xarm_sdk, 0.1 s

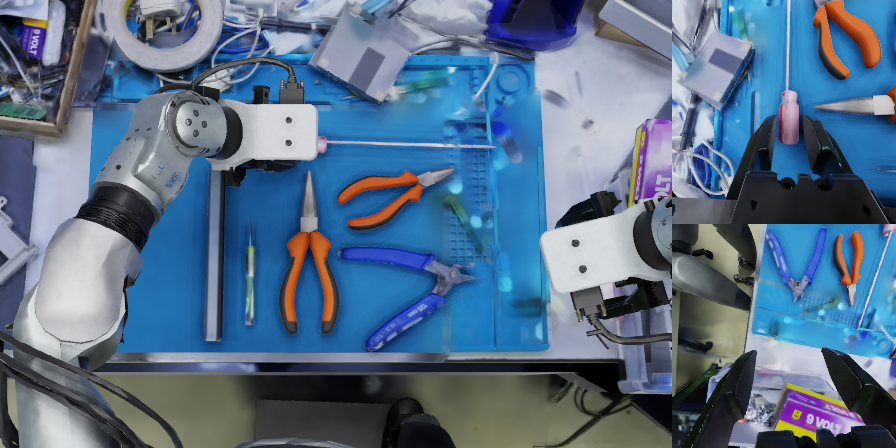R 254 -221 112, -8 32 -94, 97 24 -1, 67. L 383 40 19, 15 -58 -80, -98 -1 -18, 27. Camera 141 5 847, 19 -1 -98, 4 -100 2
right.set_servo_cartesian([254.4, -221.0, 112.4, -179.7, -19.5, 103.6])
right.set_gripper_position(694)
left.set_servo_cartesian([382.7, 40.0, 19.0, -167.1, -34.9, -96.9])
left.set_gripper_position(285)

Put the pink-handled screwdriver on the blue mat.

right.set_servo_cartesian([254.5, -221.2, 112.4, -179.6, -19.5, 103.6])
right.set_gripper_position(707)
left.set_servo_cartesian([382.9, 40.9, 19.0, -167.0, -34.9, -97.1])
left.set_gripper_position(0)
